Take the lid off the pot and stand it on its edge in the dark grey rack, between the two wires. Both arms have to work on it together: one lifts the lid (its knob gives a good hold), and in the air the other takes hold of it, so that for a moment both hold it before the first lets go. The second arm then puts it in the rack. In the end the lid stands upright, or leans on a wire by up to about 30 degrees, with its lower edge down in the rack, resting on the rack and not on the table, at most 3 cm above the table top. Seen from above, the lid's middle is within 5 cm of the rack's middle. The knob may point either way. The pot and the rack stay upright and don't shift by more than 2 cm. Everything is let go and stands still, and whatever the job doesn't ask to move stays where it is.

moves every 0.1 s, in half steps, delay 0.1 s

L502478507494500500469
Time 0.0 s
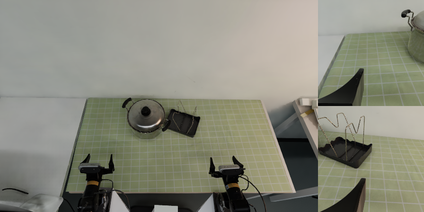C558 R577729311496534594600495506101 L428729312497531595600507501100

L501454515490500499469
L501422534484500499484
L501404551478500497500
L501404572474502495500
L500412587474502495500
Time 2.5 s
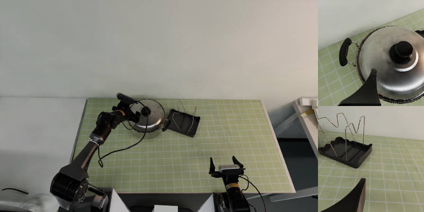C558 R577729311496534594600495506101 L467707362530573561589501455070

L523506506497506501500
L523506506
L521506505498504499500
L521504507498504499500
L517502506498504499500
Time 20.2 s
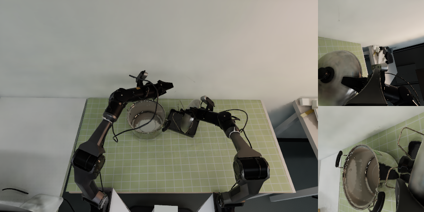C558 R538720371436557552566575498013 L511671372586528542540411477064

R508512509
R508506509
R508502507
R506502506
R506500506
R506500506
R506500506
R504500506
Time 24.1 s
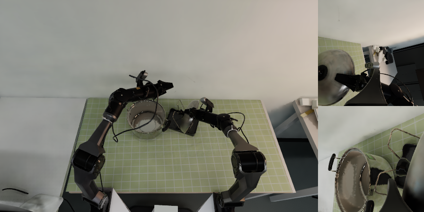C558 R539727374437556554566575500034 L511671372586528542540411477064

R506486481
R522472465
R538458452
R546456440496496501500
R543446436493494502500
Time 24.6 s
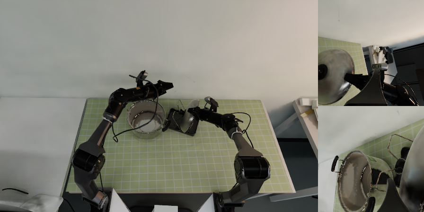C558 R545720372438555557567574501036 L511671372586528542540411477064

R538436439493494502500
R526424448493494502500
R518414460496494501500
R505442472496496501500
R499476478495496502500
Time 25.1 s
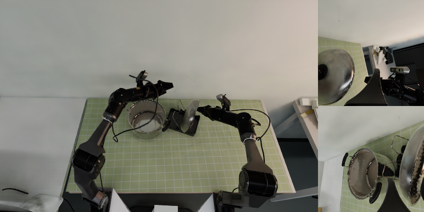C558 R553704364438555556567575501036 L511671372586528542540411477064

R494500485493496502500
R496506488496496501500
R495504490
R495506490
R497506490
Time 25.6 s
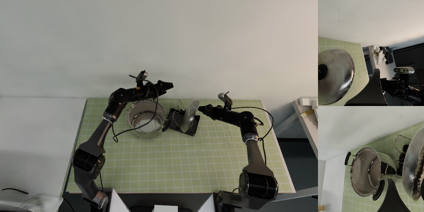C558 R553702363437555555566575501036 L511671372586528542540411477064

R498504493
R499504496
R499504497
hold
hold
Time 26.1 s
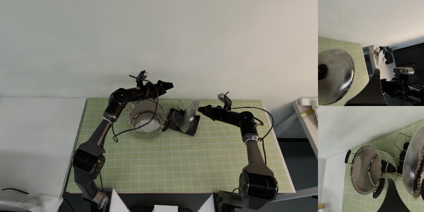C558 R552702362436555554566575501036 L511671372586528542540411477064

hold
hold
hold
hold
hold
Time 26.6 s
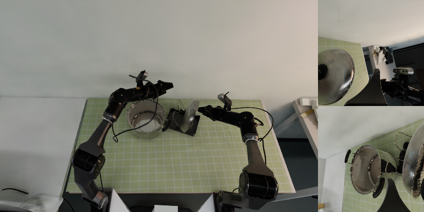C558 R552702362436555554566575501036 L511671372586528542540411477064

hold
hold
hold
hold
hold
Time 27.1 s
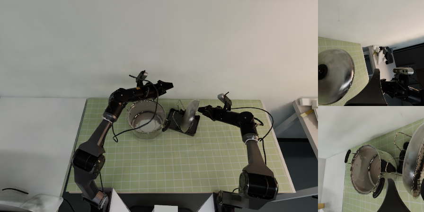C558 R552702362436555554566575501036 L511671372586528542540411477064

hold
hold
hold
hold
hold
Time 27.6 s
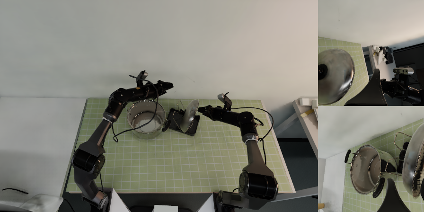C558 R552702362436555554566575501036 L511671372586528542540411477064

done
